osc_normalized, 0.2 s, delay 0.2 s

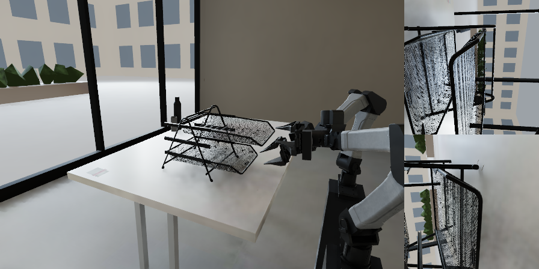R 332 -33 72, 92 0 -39, -39 -2 -92, 50. L 272 29 197, 99 -1 -12, 12 -2 99, 50. Camera 125 934 455, 44 -85 -28, -89 -46 0

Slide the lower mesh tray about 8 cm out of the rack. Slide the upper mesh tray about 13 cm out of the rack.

[-0.001, 0.001, 0.008, 0.003, -0.004, 0.000, -0.35, 0.000, 0.000, 0.000, 0.000, 0.000, 0.000, -0.35]
